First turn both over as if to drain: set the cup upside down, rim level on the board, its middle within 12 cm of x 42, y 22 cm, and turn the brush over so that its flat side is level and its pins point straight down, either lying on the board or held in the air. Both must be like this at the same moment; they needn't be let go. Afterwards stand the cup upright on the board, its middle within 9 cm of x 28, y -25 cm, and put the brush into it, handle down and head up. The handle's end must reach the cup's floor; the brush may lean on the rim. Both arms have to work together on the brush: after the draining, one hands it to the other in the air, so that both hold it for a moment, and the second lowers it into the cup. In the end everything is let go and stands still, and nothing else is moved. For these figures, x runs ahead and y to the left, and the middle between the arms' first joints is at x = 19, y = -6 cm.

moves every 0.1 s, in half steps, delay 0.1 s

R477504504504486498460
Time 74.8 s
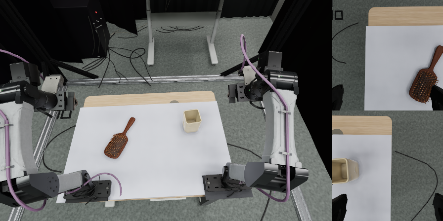C558 R571648360496588547600500508090 L397648350497588548600501505090

R457506507508470497460
R425514506513450495475
R401512505519436494500
R387512502521428496500
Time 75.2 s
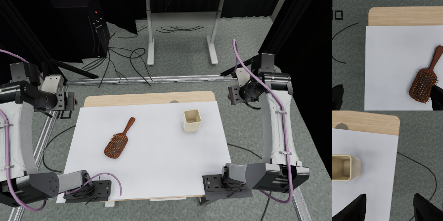C558 R563652361489587547597498526047 L397648350497588548600501505090

R383510503523424496500
R383514505523424496500
R381516505523424496500
R381518503522424498500
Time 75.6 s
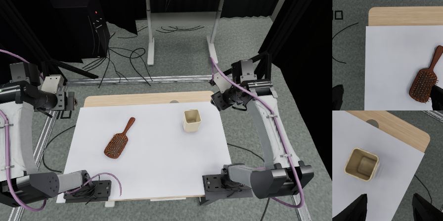C558 R545657361474585546580492560047 L397648350497588548600501505090

R381518503522422498500
R381524503520422498500
R379530503518422498500
R377534498516422498500
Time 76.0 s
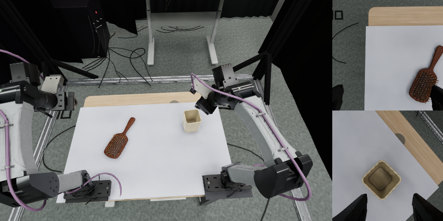C558 R527662361459582539551485585047 L397648350497588548600501505090

R380534497516420498500
R380536495516420498500
R382538493516420500500
R380536491516420500500
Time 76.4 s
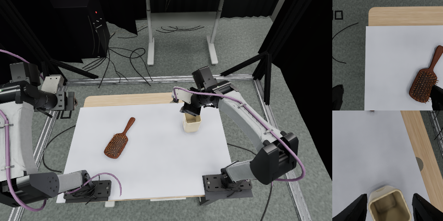C558 R510671360450583525514480597047 L397648350497588548600501505090

R380530491518420502500
R378524493518418504500
R380524495520418504500
R382528491516418504500
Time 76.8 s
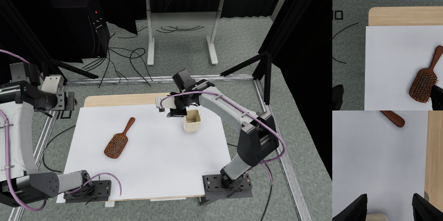C558 R493679360446584509476474594047 L397648350497588548600501505090

R385534483514418502500
R390540478510418499500
R396544472508418497500
R403550469505418494500
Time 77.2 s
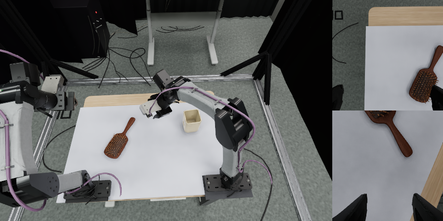C558 R474687361446584495442468575047 L397648350497588548600501505090

R407552468503420492500
R411552468501428492500
R415550468499436492500
R423546469497454494500
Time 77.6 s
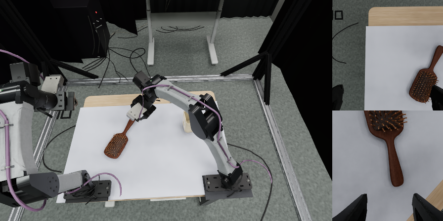C558 R456695363452586484419464547047 L397648350497588548600501505090

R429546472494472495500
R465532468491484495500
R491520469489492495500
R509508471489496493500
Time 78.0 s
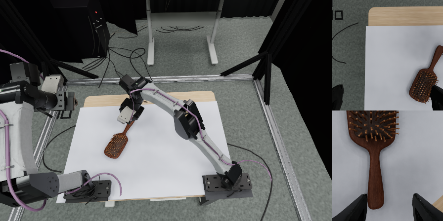C558 R446701362454587480415463537047 L397648350497588548600501505090

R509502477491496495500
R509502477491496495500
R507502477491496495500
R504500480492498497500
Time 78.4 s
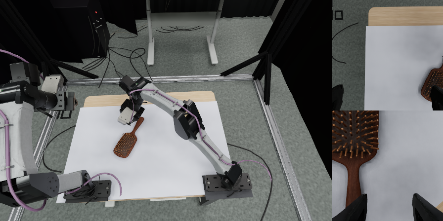C558 R447701361456587479414465537047 L397648350497588548600501505090

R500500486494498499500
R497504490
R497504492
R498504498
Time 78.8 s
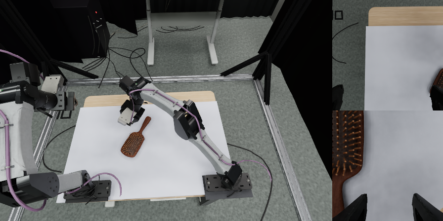C558 R447701359456587476414467538047 L397648350497588548600501505090

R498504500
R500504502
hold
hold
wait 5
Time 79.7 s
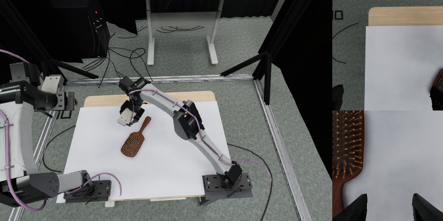C558 R447701359456587476414467537047 L397648350497588548600501505090

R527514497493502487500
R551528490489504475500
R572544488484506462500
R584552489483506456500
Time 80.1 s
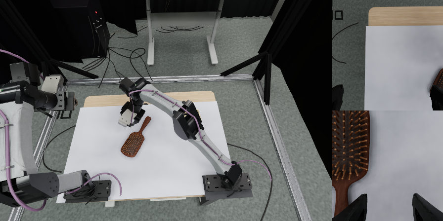C558 R450704357462588472412474539047 L397648350497588548600501505090

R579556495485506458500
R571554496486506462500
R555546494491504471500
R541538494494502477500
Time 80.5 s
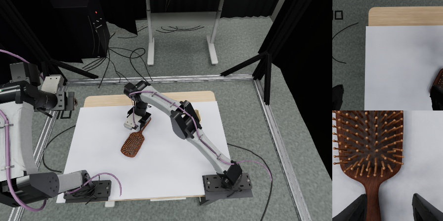C558 R459714356476591465410493543047 L397648350497588548600501505090

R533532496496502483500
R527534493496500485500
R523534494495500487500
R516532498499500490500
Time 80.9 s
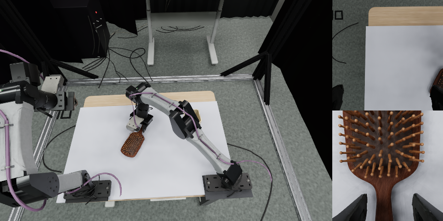C558 R461718355480591463410498543047 L397648350497588548600501505090

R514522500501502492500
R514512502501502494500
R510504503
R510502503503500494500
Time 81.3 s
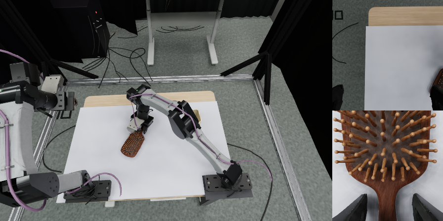C558 R462721354481591462410499544047 L397648350497588548600501505090

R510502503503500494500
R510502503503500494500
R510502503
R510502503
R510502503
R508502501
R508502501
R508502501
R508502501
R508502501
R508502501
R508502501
